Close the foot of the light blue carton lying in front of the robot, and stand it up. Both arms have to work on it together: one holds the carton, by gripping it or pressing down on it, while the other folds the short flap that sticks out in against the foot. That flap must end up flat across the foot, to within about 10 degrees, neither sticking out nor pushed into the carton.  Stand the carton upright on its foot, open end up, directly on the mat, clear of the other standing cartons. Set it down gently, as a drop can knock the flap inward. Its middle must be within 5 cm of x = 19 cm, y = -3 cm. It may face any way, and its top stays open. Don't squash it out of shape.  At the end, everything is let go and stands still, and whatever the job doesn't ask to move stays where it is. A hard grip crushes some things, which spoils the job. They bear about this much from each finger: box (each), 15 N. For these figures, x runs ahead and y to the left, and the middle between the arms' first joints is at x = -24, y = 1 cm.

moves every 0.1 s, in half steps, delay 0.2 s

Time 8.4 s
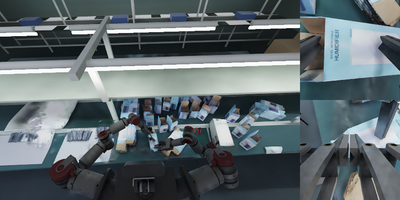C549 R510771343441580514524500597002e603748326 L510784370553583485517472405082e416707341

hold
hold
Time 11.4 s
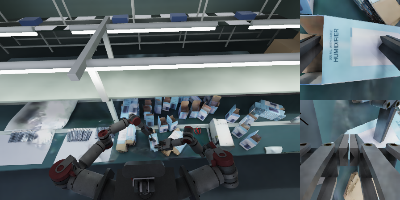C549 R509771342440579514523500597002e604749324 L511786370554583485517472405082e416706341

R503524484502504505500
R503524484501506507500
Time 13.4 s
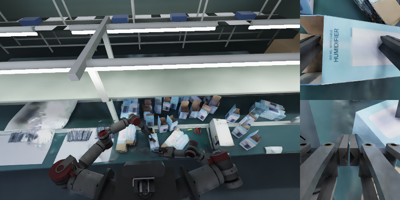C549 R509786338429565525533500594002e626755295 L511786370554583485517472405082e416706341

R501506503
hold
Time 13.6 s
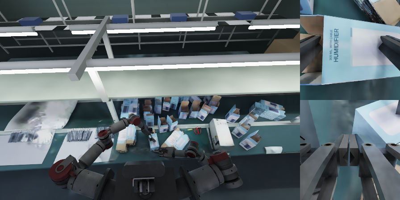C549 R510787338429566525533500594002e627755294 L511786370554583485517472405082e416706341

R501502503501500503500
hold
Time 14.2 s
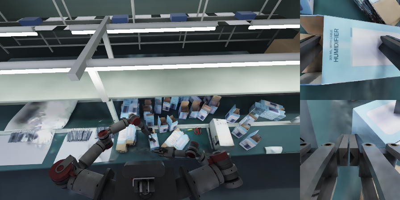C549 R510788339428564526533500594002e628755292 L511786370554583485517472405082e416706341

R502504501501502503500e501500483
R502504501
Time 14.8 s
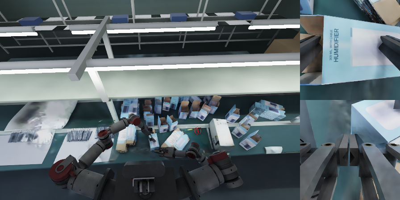C549 R510789339427564526534500594002e629755290 L511786370554583485517472405082e416706341

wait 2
R499500506
R497500512
R497500512
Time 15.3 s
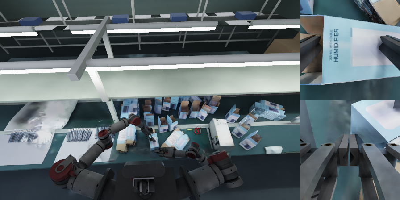C549 R510789339428564526534500594002e629755290 L511786370554583485517472405082e416706341

R498498510
R499500506
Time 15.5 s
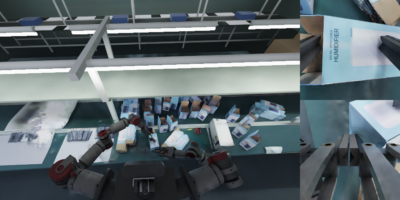C549 R510789341428564526534500594002e629755291 L511786370554583485517472405082e416706341

R498500504
R504500497
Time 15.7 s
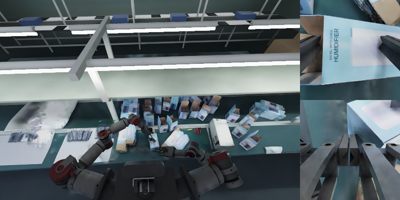C549 R510789341428564526534500594002e628755291 L511786370554583485517472405082e416706341

R509498491
R515498492500490500500
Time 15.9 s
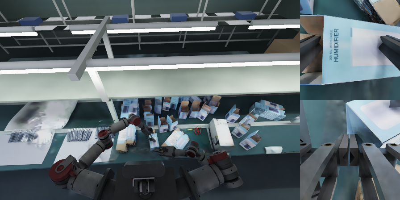C549 R510789342428564526534500594002e629755291 L511786370554583485517472405082e416706341

R518496495500480500500
R521494503500476500500
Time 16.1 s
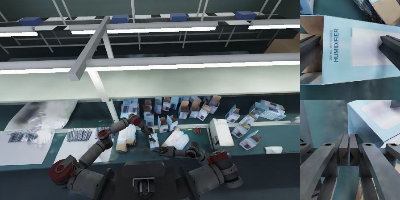C549 R511789339426564523530501595002e631754293 L511786370554583485517472405082e416706341

R519492507500476500500
R515494509500482500500
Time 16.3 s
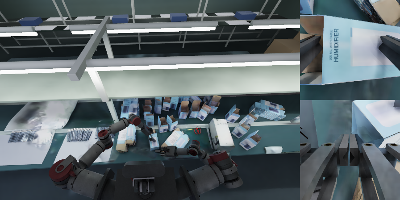C549 R513788339424563516521500598002e634752297 L511786370554583485517472405082e416706341

R515494507500482500500
R514494504498482499500
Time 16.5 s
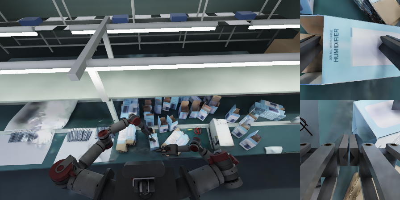C549 R515787340423563511514500599002e636750301 L511786370554583485517472405082e416706341

R512494508497484501500
R508496506499488502500
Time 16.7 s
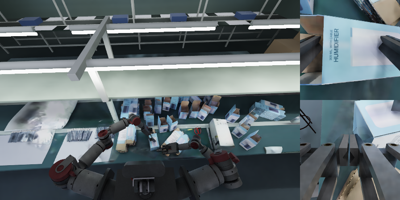C549 R516787340423564505507500600002e637749304 L511786370554583485517472405082e416706341

R507496503500488500500
R508496502500486500500
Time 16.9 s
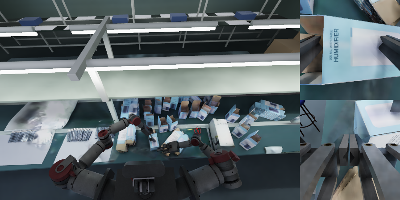C549 R517787341422563501502501600002e637748306 L511786370554583485517472405082e416706341

R509494504500488500500
R507496503500490500500
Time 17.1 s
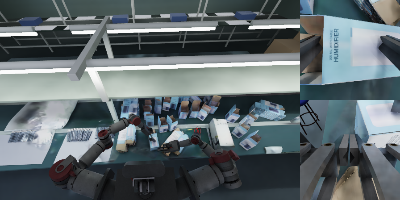C549 R518786341422563497496500600002e637747308 L511786370554583485517472405082e416706341

R505496503500490500500
R504496502500492500500
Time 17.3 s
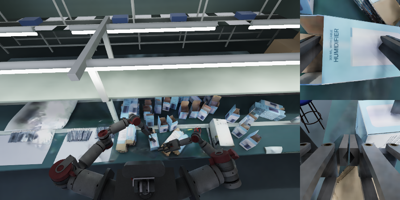C549 R519786341423563494492500600002e637746310 L511786370554583485517472405082e416706341

R505498504500494500500
R505500504499494502500
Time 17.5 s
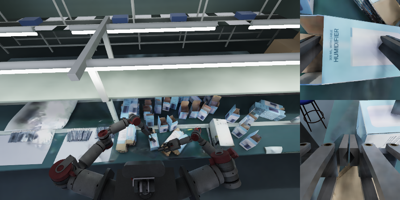C549 R519786341423563491489500599002e637746312 L511786370554583485517472405082e416706341

R505498503499492502500
R504498502498492499500
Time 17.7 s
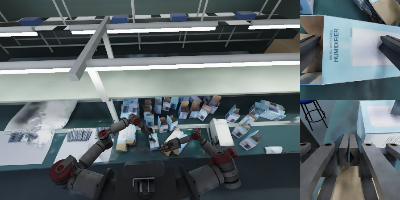C549 R520786342423563489486500599002e636746313 L511786370554583485517472405082e416706341

R503498504500494500500
R504498502500494500500
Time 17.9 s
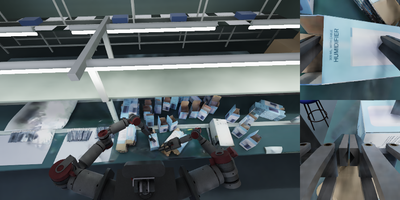C549 R521786342423563487483501599002e636745314 L511786370554583485517472405082e416706341

R504500502500494500500
R501500503
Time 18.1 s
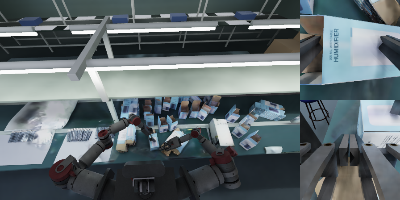C549 R522786342424563485481501598002e636745315 L511786370554583485517472405082e416706341

R501502503
R499504502
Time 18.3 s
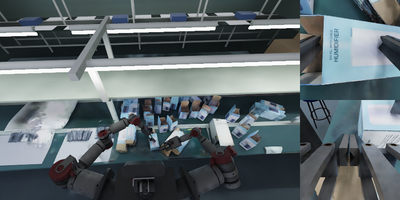C549 R522786343424563484480500598002e635745316 L511786370554583485517472405082e416706341

R498504504
R498502504
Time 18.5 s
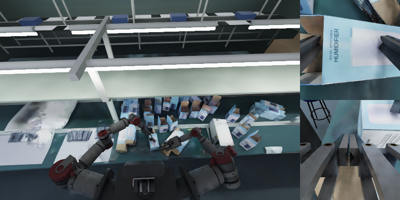C549 R522786343424563484480500598002e635745316 L511786370554583485517472405082e416706341

R499502502
hold
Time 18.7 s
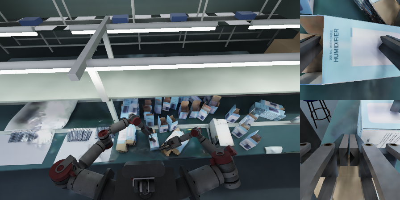C549 R522786343424563484480500598002e635745316 L511786370554583485517472405082e416706341

hold
hold
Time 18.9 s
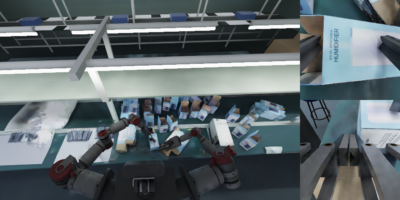C549 R522787343424563484479500598002e635745316 L511786370554583485517472405082e416706341

hold
R499500502 L502494492
R496502505 L502486486
R498502499 L505488485
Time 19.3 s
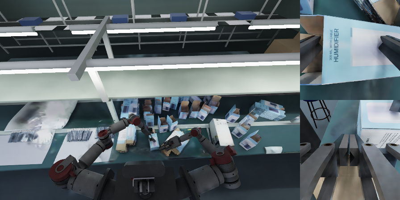C549 R522787343424563484479500598002e635745316 L511786369553583485516472405082e415706341

R502500492 L509492486498500499500
R503500488 L507486485
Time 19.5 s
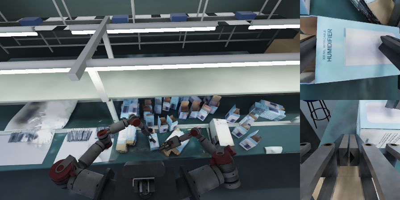C549 R521787344424563484479500598002e634745316 L511784367553583485516472405082e414706342

R503500488 L503478484496500500500
R502502490 L502478486
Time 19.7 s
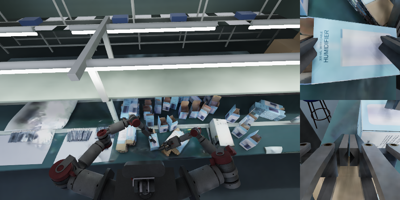C549 R521786342424563483479500598002e635745315 L512783365553583484516471406082e413706342

R503502488 L501476487496500500485
R503500488 L497474488494500499485
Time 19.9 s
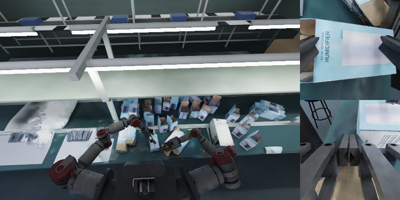C549 R521787341424563483479500598002e635745315 L512782364553583483516470406082e413705342

R505500489 L499472488494500499490
R503500495 L499482493e499480506
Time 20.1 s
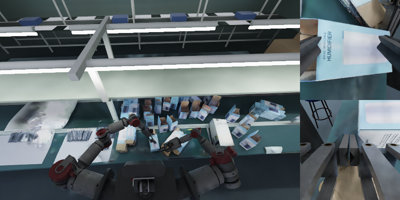C549 R522787339424563483478500598002e636745314 L511779363553583481516469406070e412704343

R510494493 L500484491496500500486e499480506
R518488491 L499478488495500502486
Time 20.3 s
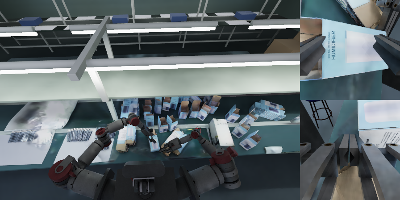C549 R522787338424563483478500598002e637745313 L511777362553582480516467407069e412702344

R520488490 L500476485493500501490
R518492495 L500478482494500499485
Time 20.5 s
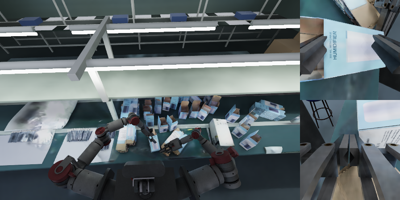C549 R524785337424563483479500598002e638745312 L511775361553582478516465408058e412701344

R517494501 L501480478496500500487
R516494503 L501480478496502500492
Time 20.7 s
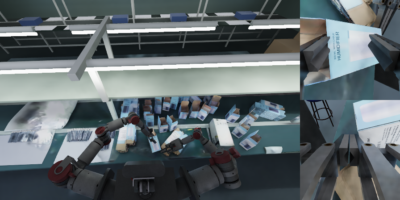C549 R525784336424563483479500598002e640744312 L511773359552582476516463409052e412700344

R520492505499500497500 L502482481496502500488
R525490507498502495500 L503486479496500500488
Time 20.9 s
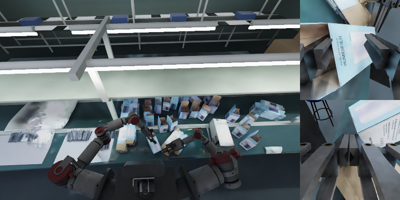C549 R527784337424563484479500598002e641743311 L511771356552581474515462409044e411699345

R526490510 L502486477496500500492
R523492508502500496500 L500488480
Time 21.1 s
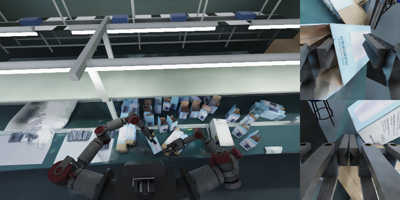C549 R530783337425564483480502598002e643742311 L511769354552581473515460410033e411699345

R521494512502500490500 L502492481498500499490
R521496516504502486500 L503494479498500499490
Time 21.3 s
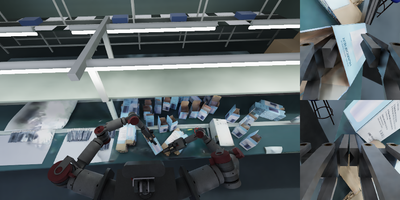C549 R532782337426565483480502598002e644741312 L511768352552581472515459410033e410698345

R519494520504502486500 L503494479498500499494
R518496517503500488500 L502494481
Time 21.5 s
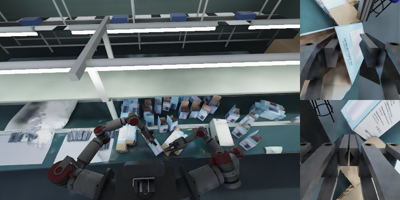C549 R534781339429569484480502598002e644740315 L512767349552580471515458410024e409698345

R513496515503500493500 L502496486e496490503
R514496513502502492500 L502498490499500502493e498490504
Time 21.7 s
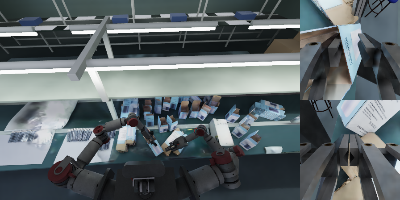C549 R536781341432572485481502598002e643739317 L512766347552580471515458410024e409698346

R514498513502502490500 L502498492499500502493
R512498512504500491500 L502498490
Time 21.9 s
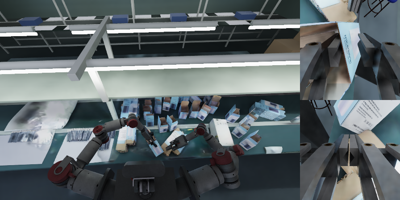C549 R537780342434574486482502598002e643738319 L512767347552580471515458411021e408698346

R510498511503500493500 L500500491
R510498511502500492500 L500500491
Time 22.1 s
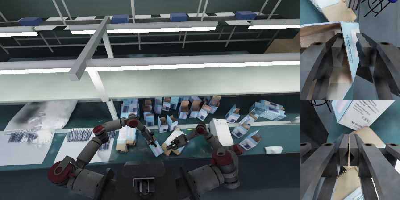C549 R539780343436576487482501598002e643737320 L512767345552580470515458411018e408698346

R508496511501500494500 L501498494
R507496510503500495500 L503498495
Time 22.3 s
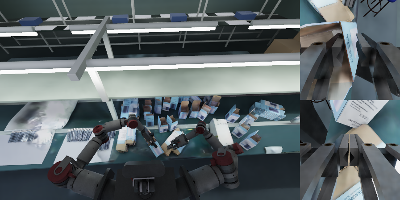C549 R540780344439578488482501598002e642737322 L512766344552580470515458411018e408698346

R507498508503502495500 L503500495
R507498508500502496500 L501500494
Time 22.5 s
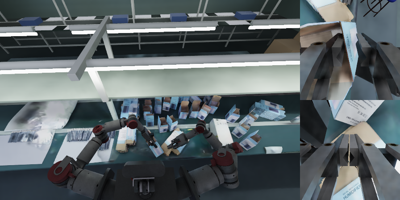C549 R541780345441580488482501598002e642736324 L513766344552580470515458411018e408698346

R505500504
R503500504501500498500 L500500496500498500495
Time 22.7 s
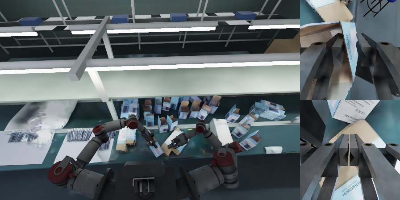C549 R542780346442581489482501598002e641736324 L513766343552580470515458411018e408698346

R503500504 L501500494500498500495
R503500504501500498500 L500500496
